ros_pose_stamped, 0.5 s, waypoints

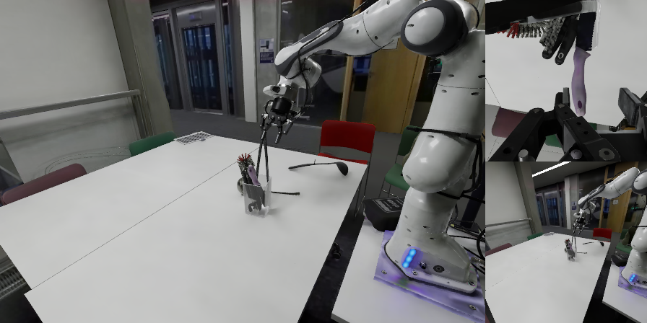R 534 -35 343, 8 53 -85, -98 -9 -15, 55. Camera 90 750 657, 54 -73 -41, -81 -58 -5
pose: {position: {x: 0.5340, y: -0.0349, z: 0.3426}, orientation: {x: -0.722, y: 0.633, z: 0.149, w: 0.234}}
gripper: {position: 0.0552}

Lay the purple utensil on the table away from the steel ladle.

pose: {position: {x: 0.5410, y: 0.0645, z: 0.2605}, orientation: {x: -0.720, y: 0.640, z: 0.151, w: 0.223}}
gripper: {position: 0.0550}
